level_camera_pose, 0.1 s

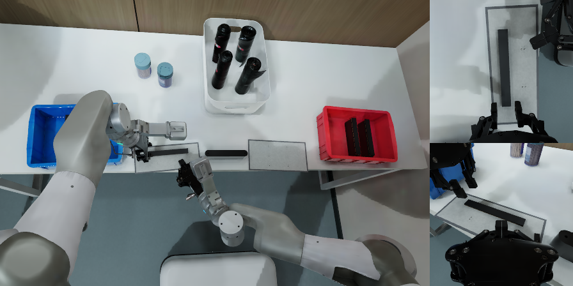R 30 837 194, -48 47 74, 84 0 54, 0. L -73 827 231, 26 96 4, 14 0 -99, 26. Camera 875, 14 94 30, 99 -15 0
R507709299452547574584500554000 L482707308526596504514500401026

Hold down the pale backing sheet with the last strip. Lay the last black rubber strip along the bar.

R507709298 L483708307526596503513500401024
